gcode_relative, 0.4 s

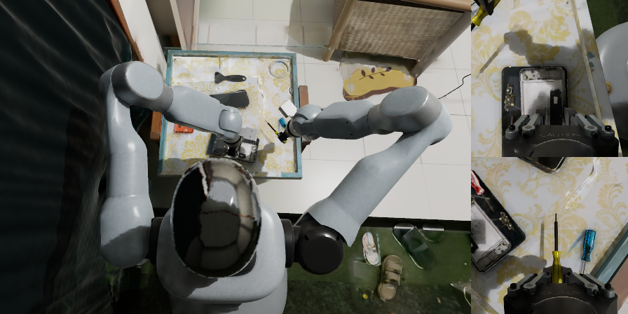R 430 -201 58, 18 15 -97, 64 -77 0, 14. L 366 -33 32, -2 -12 -99, -98 22 0, 30. Camera -40 -26 1278, 30 0 -95, 2 -100 1

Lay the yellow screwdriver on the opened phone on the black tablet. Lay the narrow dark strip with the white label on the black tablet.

T1 G91 G1 X0.0 Y0.0 Z0.0 A0.0 B0.0 C0.0 S0.0
T2 G91 G1 X0.2 Y-0.3 Z18.3 A0.0 B0.0 C0.0 S29.9
